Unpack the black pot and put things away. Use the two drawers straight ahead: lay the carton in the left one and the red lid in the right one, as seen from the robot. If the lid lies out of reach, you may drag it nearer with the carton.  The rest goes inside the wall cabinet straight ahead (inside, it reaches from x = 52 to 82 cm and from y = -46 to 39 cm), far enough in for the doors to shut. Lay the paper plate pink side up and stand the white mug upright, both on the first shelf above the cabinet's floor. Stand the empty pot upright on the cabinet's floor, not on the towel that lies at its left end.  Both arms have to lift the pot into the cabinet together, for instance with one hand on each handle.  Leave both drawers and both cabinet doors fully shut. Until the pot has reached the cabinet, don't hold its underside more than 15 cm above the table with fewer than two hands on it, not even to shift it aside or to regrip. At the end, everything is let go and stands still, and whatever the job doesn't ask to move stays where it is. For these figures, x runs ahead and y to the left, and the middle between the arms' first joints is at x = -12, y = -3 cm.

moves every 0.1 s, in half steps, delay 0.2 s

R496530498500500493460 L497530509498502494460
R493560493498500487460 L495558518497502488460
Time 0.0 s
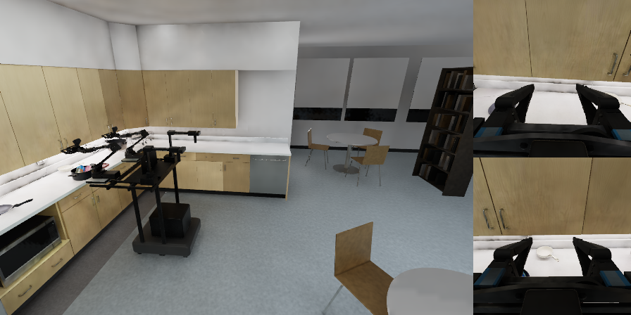C520 R090671939401494514514500599076 L071671791401494508508496600077

R491576489496498483460 L492574527496504483460
R488580486493498483460 L492578532498506482460
R489580490496500483469 L491584530497506481468
R490582488496500483486 L493584529497504481486
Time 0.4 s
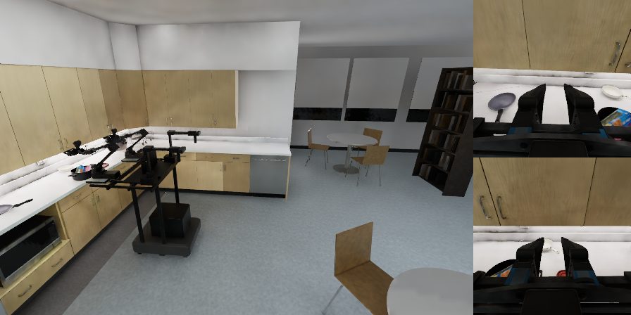C520 R089681938401502513513499599023 L071680793400501509509497600024

R491580489496500483500 L494582530495504482500
R491580489496500483500 L494584530495506482500
R491580489496500483500 L493582529495506482500
R491580489496498483500 L494582528493504483500
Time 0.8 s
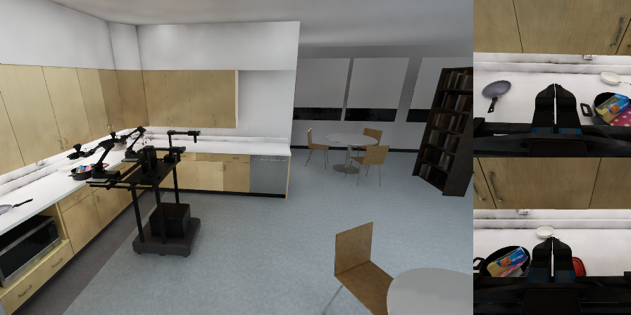C520 R087696936402513513513499599000 L070694798401512511511497599000

R491582489496498483500 L494580530495506484500
R491580489496500483500 L495580532495506484500
R491578487498500482500 L495580529495506484500
R493578486496498483500 L496582531493506483500
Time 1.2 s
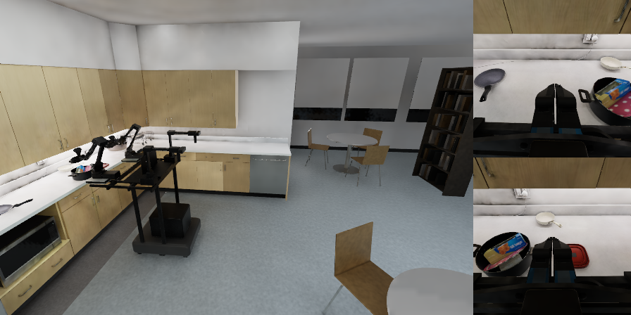C520 R086710935404525513513499599000 L068709802404524513513498599000

R492578488496500483500 L496580531495506484500
R493578490497500485500 L496578531495506484500
R491578487497498485500 L492574532497506485500
R488574489496498486500 L489568534497508485500
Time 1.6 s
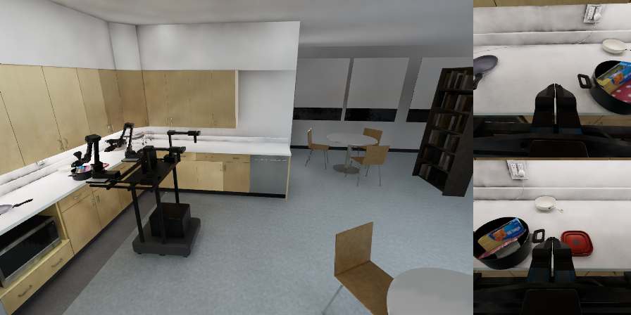C520 R085725933408536512513499599000 L068724806408536513514500599000

R484570487496498486500 L489568534496508486500
R481568486497500488500 L490568535497506488500
R483564485497500488500 L491564534498506489500
R488540489496500493500 L490540528498506494500
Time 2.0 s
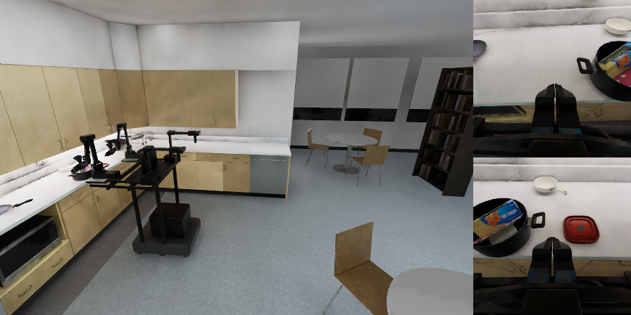C520 R084740932413547511512498599000 L067739810413547514517500599000

R490532492497500495500 L492530524499506496500
R488528493498500497500 L493526522499504496500
R488528493498500497500 L493526522499504496500
R489520490 L493520522501504497500
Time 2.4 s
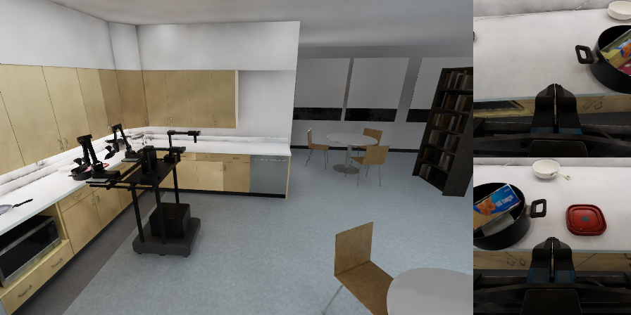C520 R083749930417554511512498599000 L066748813417553515518501598000

R490514492496500501500 L493516519
R490510492496500501500 L495510518500504500500
R491508494497500499500 L494506516500504500500
R491506494 L494506516
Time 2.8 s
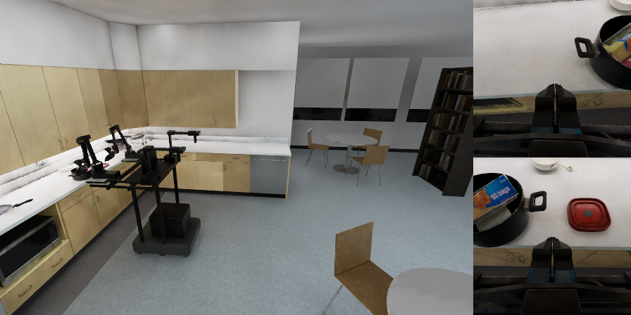C520 R082755930418557511512498599000 L066754815419556515519501598000

R492506496497500499500 L495506515500504500500
R491506494 L497506517
R492500496 L494498513
R492494496 L496492512
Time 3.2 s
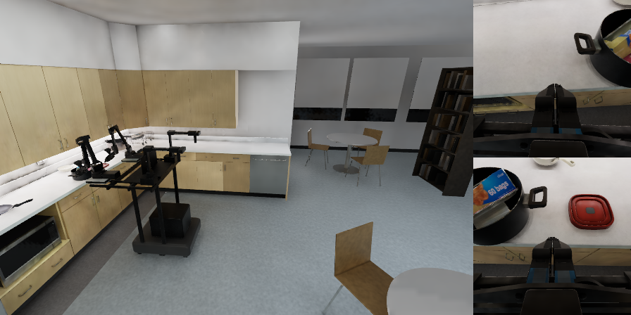C520 R082758929420559510512498599000 L066757816420558515519501598000

R492490496 L497490509
R492490496 L497490509
R492488496 L497488509
R493488497 L497488509
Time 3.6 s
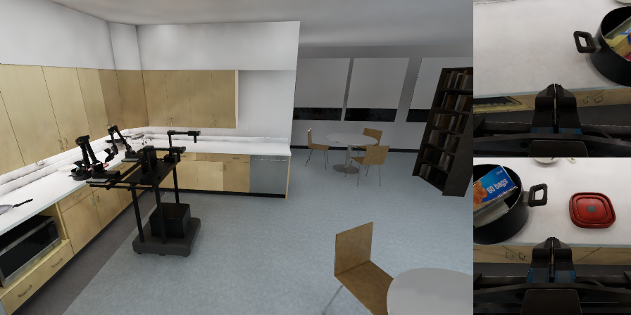C520 R082759929420559510512498599000 L066757816420559515520501598000

R494490499 L497490509
R494490499 L496490505
R494490499 L496492505
R497494499 L497494502
R499496498
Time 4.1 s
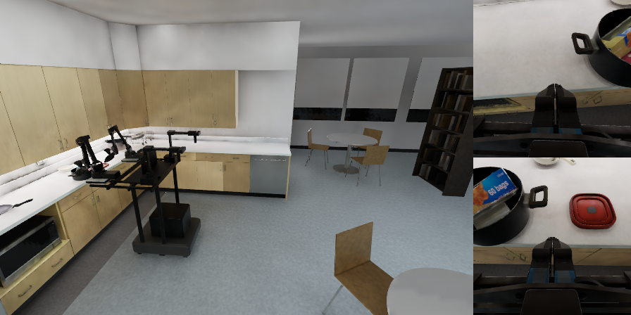C520 R081758929420558510512499599000 L065757817420558516521501598000

hold
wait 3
R500530500499500496500 L500530500500498493500
R500560500500500488500 L500562500500494488500
R501586502499500484500 L503586498497492485500
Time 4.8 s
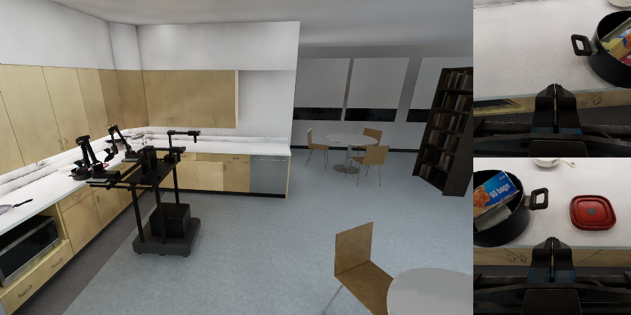C520 R081758929419558510512500599000 L065756818420557517521501598000

R502564503500500488500 L503562498498494489500
R503564505500500488500 L505562497498494489500
R503574505498502487500 L504572495497492488500
R504588507499502484500 L505586497496492486500
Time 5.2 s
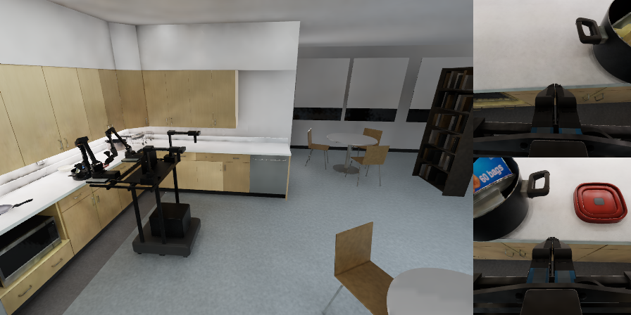C520 R081768928423563509511500599000 L065767818423562514517500599000

R504562507500502488500 L505562497497494488500
R503564508498502489500 L503562498496496491500
R503574508498502489500 L502574496498494489500
R503584508500502488500 L502584496498494489500
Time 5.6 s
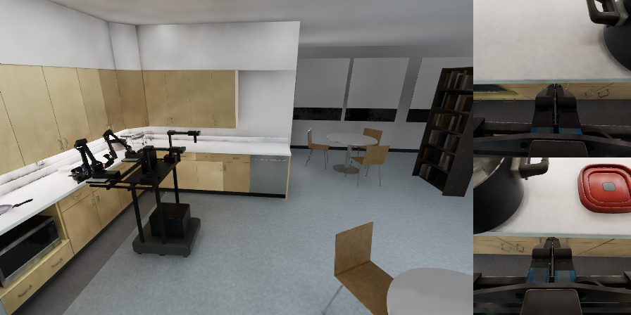C520 R080779928427568508511500599000 L065778818427567510514500599000

R500586507501502490500 L499586496499496491500
R500590507499502491500 L497588495497498492500
R500582507500502493500 L497580495498498494500
R490580511 L486578493498498494500
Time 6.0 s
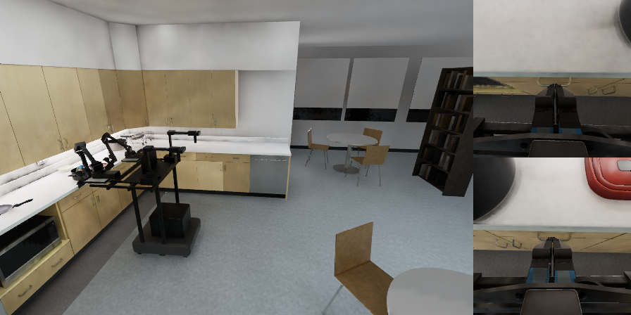C520 R079792928430571508511500599000 L064792819430571508512500599000

R481580510499502496500 L478580493
R488558510 L482556490
R483548511 L480546492
R476548511 L472546494
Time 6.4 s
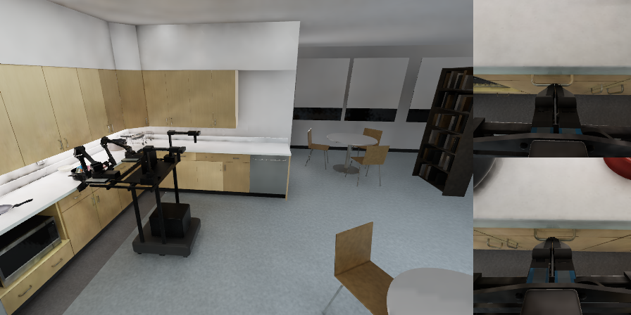C520 R076805928432573508511500599000 L061805820431572508512500599000

R470552513 L464552493
R468554514 L460550493
R479536512 L476534492
R494520509 L489518490
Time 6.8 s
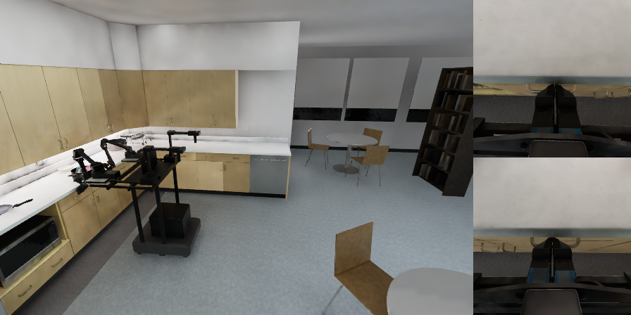C520 R070812929432573508512501599000 L055812821432572508512500599000

R504510507 L496506491
R504508507 L500504488
R534512504502500492500 L529508486497498492500
R563516497500498486500 L554512481497498488500
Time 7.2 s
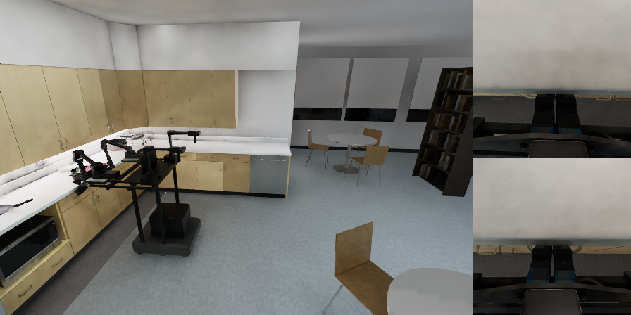C520 R068815930432573508512501599000 L053815821432573508512500599000

R587518493497500478500 L581516478496498479500
R597518491497500473500 L597518480494500473500
R609522488496500469500 L609522481494500468500
R615520486497500466500 L616524479492502467500
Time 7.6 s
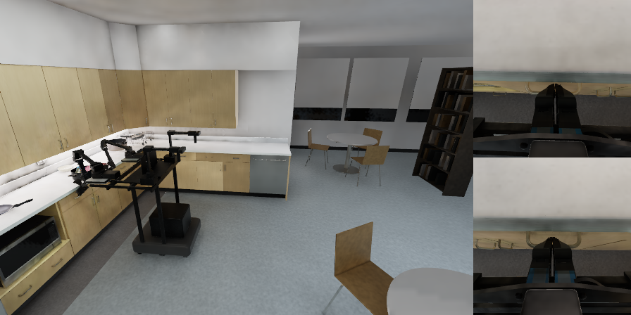C520 R074816930435576507512500599000 L058815819434575507510500599000

R620520486497500466500 L624524478494502466500
R617518485497498466500 L622524478492502467500
R615508486497498463500 L619512474490502463500
R615494486495498460500 L617500474491502461500
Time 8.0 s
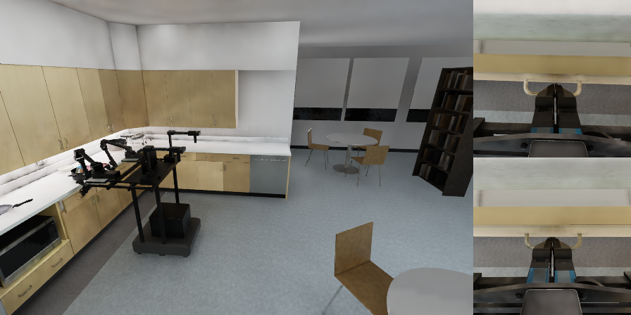C520 R087817928445584506512501599000 L071816818444583506510499600000

R594456491495500460500 L594462476491502461500
R570422494496500462500 L573426481492502462500
R544394495496500464500 L549398484496500464500
R531380496496500469500 L536386486500496467500
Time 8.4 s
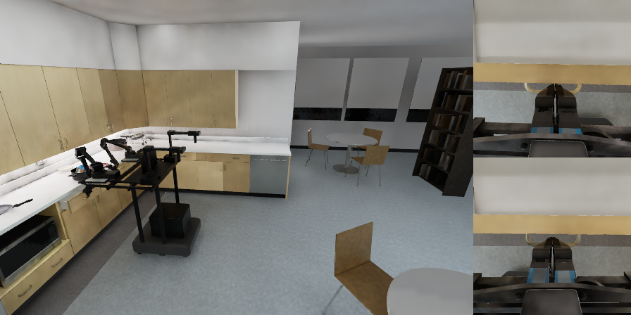C520 R102814926463593504512501599000 L085814816462592503511501599000

R493394504495502477500 L500394488503492472500
R463414510495504484500 L473408492505492475500
R439450513497502492500 L449446495505494482500
R421474514 L430474503506494491500
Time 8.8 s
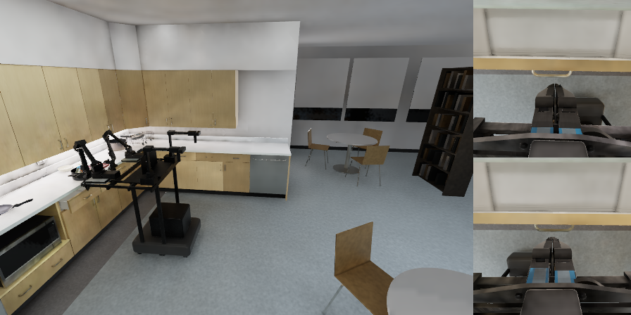C520 R103795925479598501512501599000 L087796816479598504510498600000

R418490511499500503500 L426492508505496497500
R423514510 L429514508503500498500
R433536511 L431534507
R458540509 L453536505499502498500
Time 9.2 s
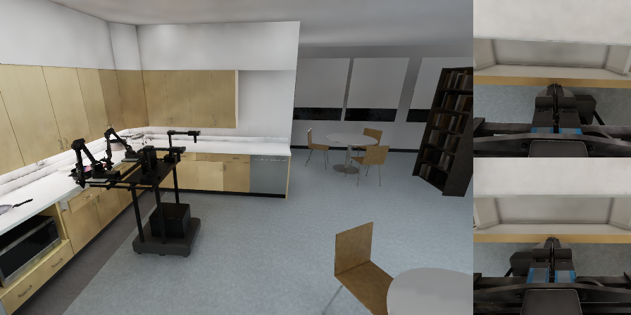C520 R091791928480598501512502599000 L076791817483598507507494600000

R489550505501500497500 L482550498497502502500
R512564500501500494500 L505568497494502506500
R516556499 L509558496496502505500
R539532494 L536534496496502501500
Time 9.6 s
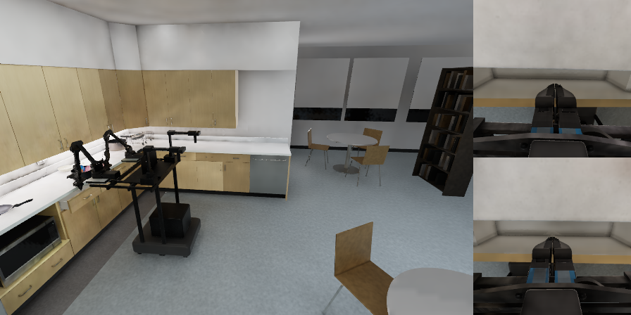C520 R084799929481598501512502599000 L069798818483598507508494599000

R560512489501500497500 L562516493495502496500
R557504489 L561510491494500494500
R573504488500498493500 L570506490496502493500
R591504486501498490500 L591508486493502490500
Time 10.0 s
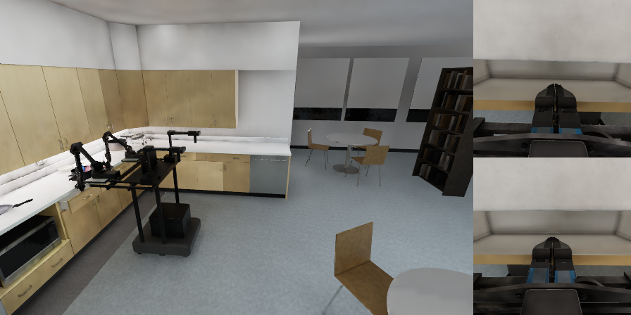C520 R088804928480598501513501599000 L072803817480598505509496600000

R602504483500498488500 L602506483494504487500
R582504487500498488500 L584504486494504487500
R574504489500498488500 L573502488495504489500
R571504492500498488500 L566502488495502492500
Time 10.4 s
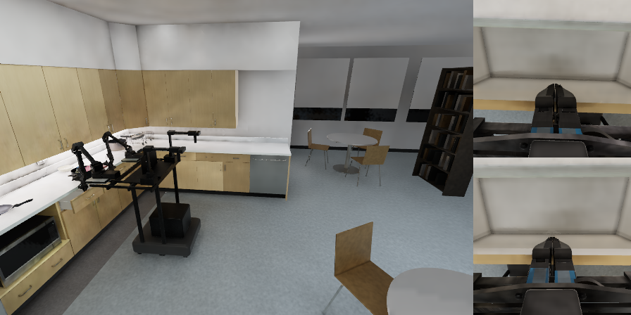C520 R098804927481598501513501599000 L081804816481598504509498600000

R573504490500500488500 L566502488495502492500
R568504491500498488500 L563502487495502492500
R562504493501498490500 L558502486495502492500
R558504493501498490500 L553502486495502492500
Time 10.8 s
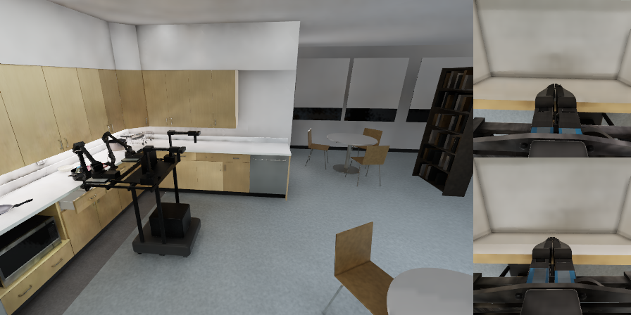C520 R105803926483599501513501599000 L088804815483598503510499600000

R554504495501500490500 L551504486496502491500
R550504496501500490500 L551504486496502491500
R550504496501500490500 L548504485496502491500
R552502495501498490500 L551504486493502490500
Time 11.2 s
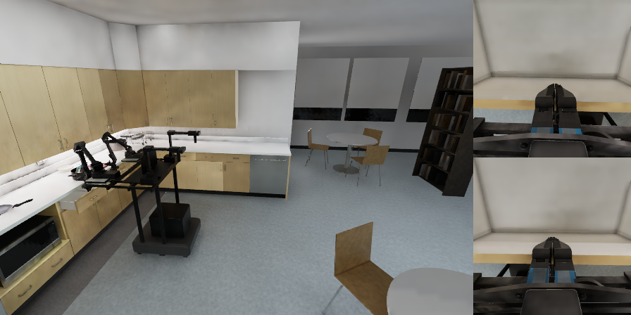C520 R109804925483599501512501599000 L092803815483599502510500599000

R548502497501498490500 L543504486495502492500
R539502498501500490500 L539504486495502492500
R535502499501500490500 L535504484495502492500
R536502500501500490500 L533504485496502491500
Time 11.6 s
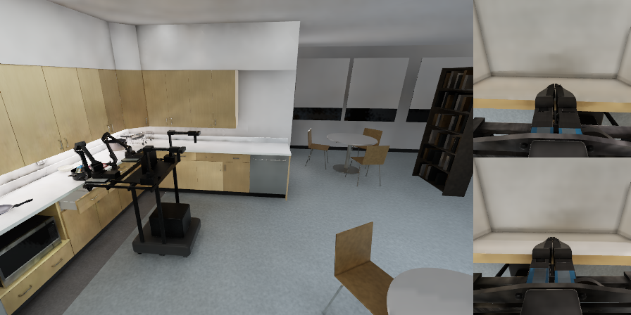C520 R111804924484599501512501599000 L094803815484599502510500599000

R533502500502500492500 L532504486496502491500
R533502500502500492500 L533504485495502492500
R528502499500500493500 L527504487496500493500
R519502500 L519502492
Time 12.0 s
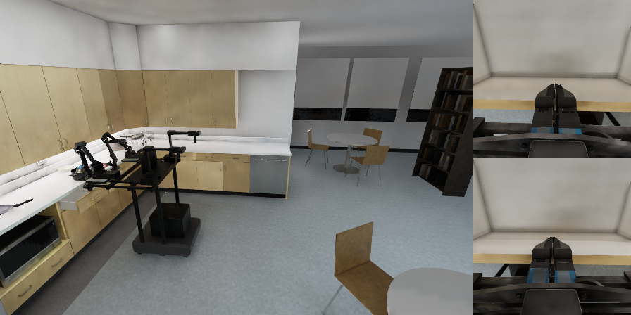C520 R113804924485599501512501599000 L096803815485599501511500599000

R510502501 L507500496
R506502501 L503500498
hold
hold
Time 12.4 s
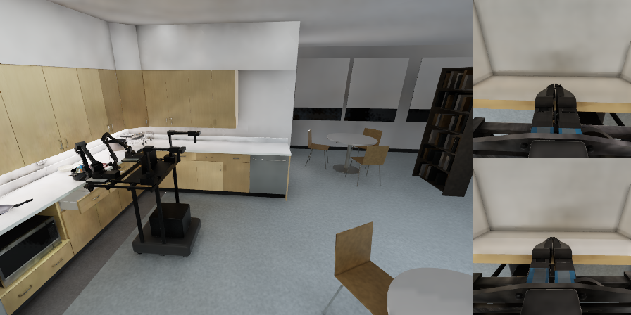C520 R116804924488599501512501599000 L098804813487599500511502599000

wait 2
R489460502500500500540 L489454502504498499540
R483422504500500500540 L479406504506496498540
R458402516500498507540 L455380522510504501540
R432404528499496517526 L430380543516510506540
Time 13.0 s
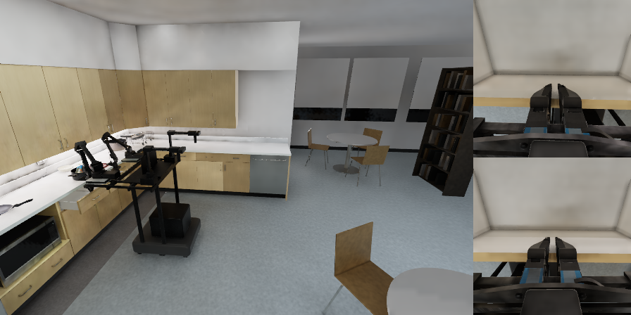C520 R116801924490599501512500599020 L099800813489599500512501599020

R424430538500498522512 L426402551517514508533
R425452539501496523500 L425420554514518510519
R425464539501494523500 L423430553512520511505
R436472530502494521500 L431444545509516511500
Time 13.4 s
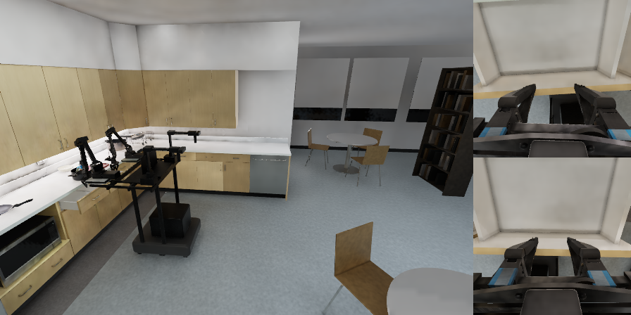C520 R110788929485599501511501599054 L094783818491599507518494598073

R425470532501496523500 L431444545511516510500
R417468533502496525500 L425438549512518511500
R408464542501498528500 L418428554513520513500
R421470533502498525500 L429440544512514511500
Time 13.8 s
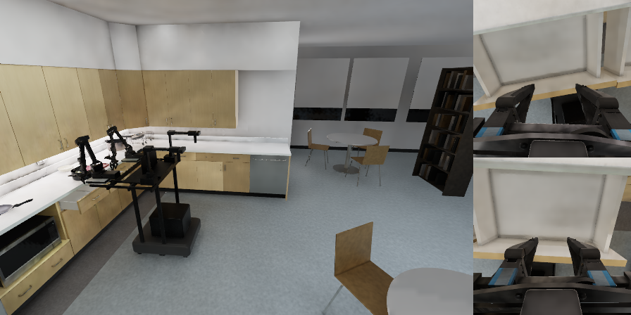C520 R104785934478598500507502600054 L087775824492599512529490595075

R420468536502498525500 L426440544512516511500
R413466538503496527500 L420436550513518513500
R405462545503496529500 L410428557515522512500
R420466538502498525500 L423438546513516513500
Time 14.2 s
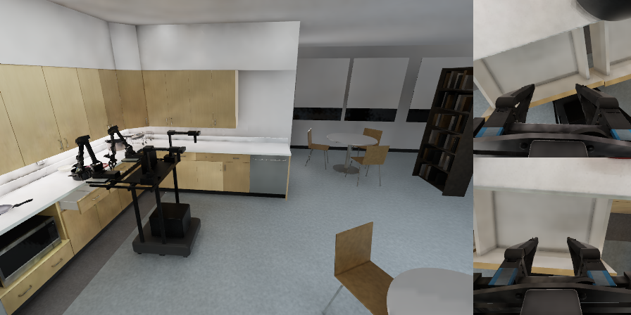C520 R096783938470595499505502600054 L081768831493598518540486591075

R422464537502496525500 L423442546513516513500
R412462541503496527500 L417442552513520513500
R405458548504496528500 L407440559513524513500
R421464540504498524500 L423450546510518512500
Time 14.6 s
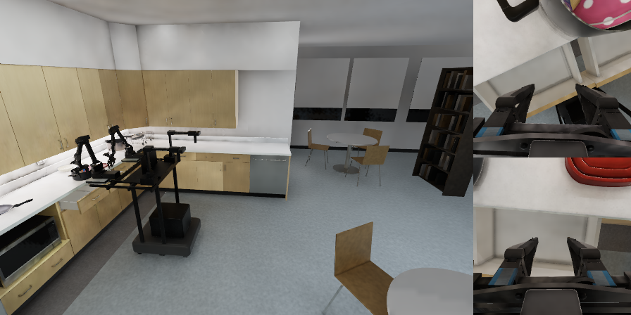C520 R088780943462592498503503600054 L073761838495597524551482584075

R424464541504496524500 L423454546510518512500
R417464545502496525500 L416456550510522512500
R410462552503496527500 L405452560512526514500
R430470539503498522500 L424458545510518512500
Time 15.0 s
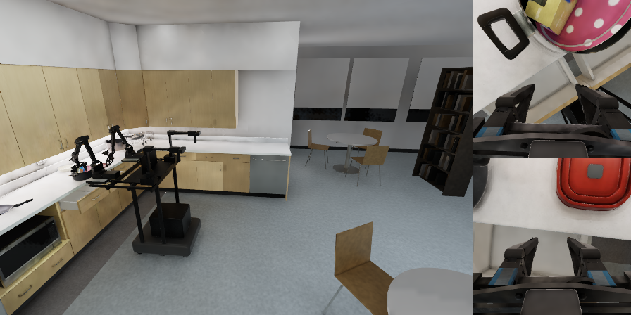C520 R079777949453588498501503600054 L064757845497596529562479575075

R430470539503498522500 L423460546512518511500
R420468543504496524500 L414462552512520511500
R413466553503496527500 L404460561515524512500
R431468541503498522500 L421462544513516513500
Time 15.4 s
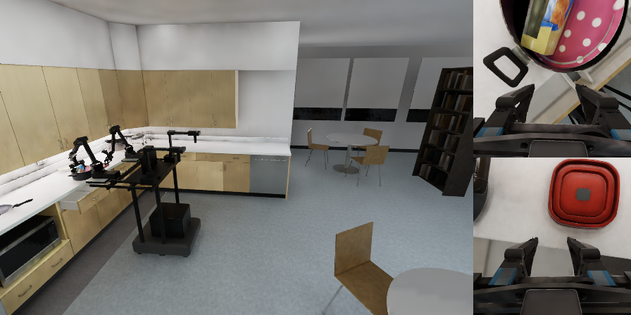C520 R070775954446584497499503600054 L056754852500594533572477565075

R430468543503498522500 L421460547513518513500
R423466543503496522500 L415462549515520512500
R420464550504498524500 L413462553517522511500
R430466543504498521500 L421460544515516512500
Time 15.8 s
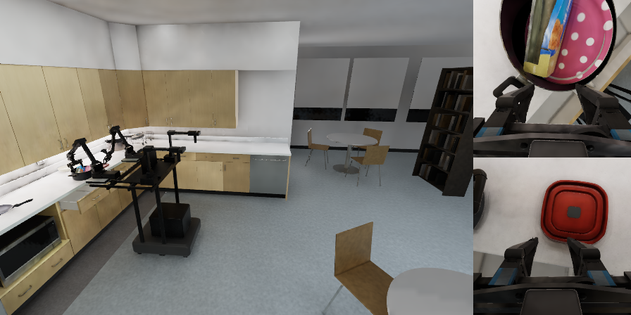C520 R062774959439579496496502600054 L047754860504593537580474554075

R435466540504498521500 L430460536513512513500
R438466536503498519500 L437458535512512514500
R442466536503498519500 L440456530512510514500
R445466533502500518500 L444456525510508512500
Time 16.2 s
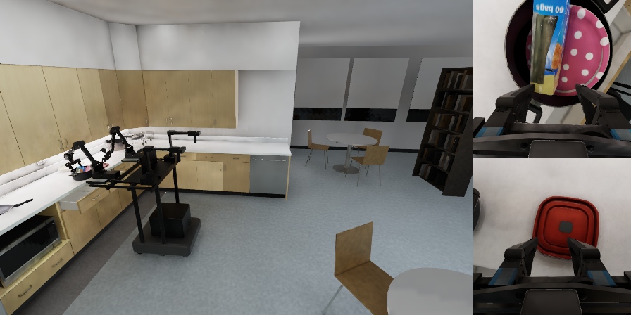C520 R055772964434575495494502600054 L039754866509591541585472544075

R452468532503500515500 L450456523510506512500
R455468530503500515500 L453456519510506512500
R457466529503500515500 L456456517510504512500
R457466529503500515500 L455454515510504512500
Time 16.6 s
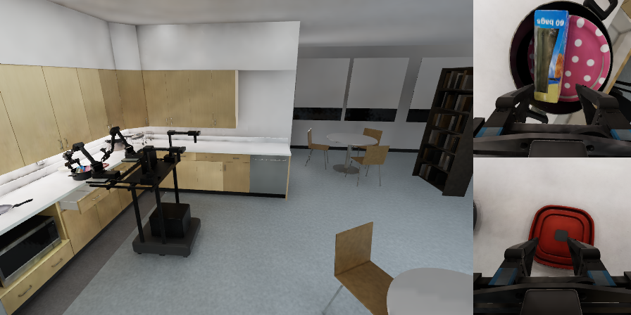C520 R050772966431572494493502600054 L036754870511590542588471538075

R458468527504500514500 L455454515510504512500
R462468525504500514500 L458456513509504513500
R465468520503500512500 L462454511509502513500
R470468520503502512500 L464454507509500513500
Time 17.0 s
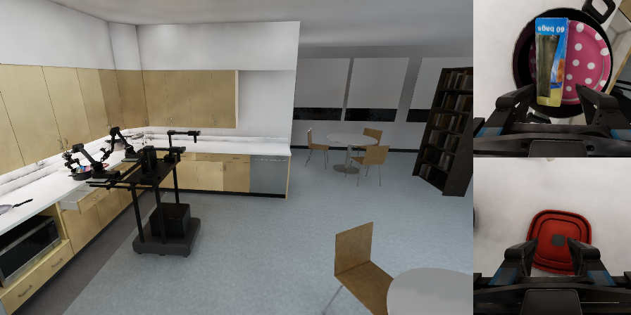C520 R048771968429570493492502600054 L033754871512589544589470535075

R473470520504502509500 L468454506508500512500
R472468519504502509500 L467456505508498512500
R473470518504500509500 L468454506508498512500
R478474514503500508500 L474464505507498510500
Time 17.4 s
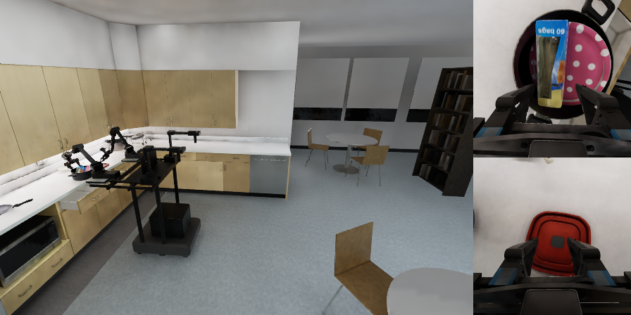C520 R047771968428569494493502600054 L033754872512589544589471534075

R483478511502502506500 L482470502504500507500
R490484507 L491476504502500506500
R492486503 L495482503
R494488502 L498488501
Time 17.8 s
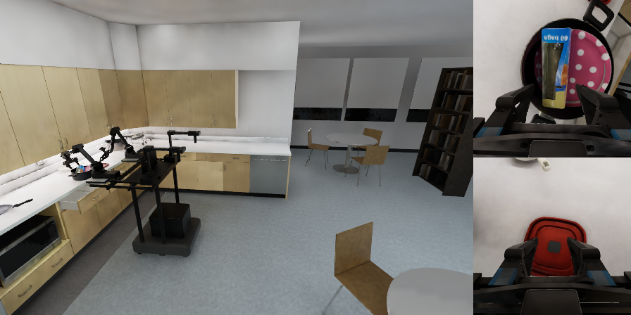C520 R045769970426568494493500600054 L030751872509588546590473534075

R497492502 L500494500
R498494501
hold
hold
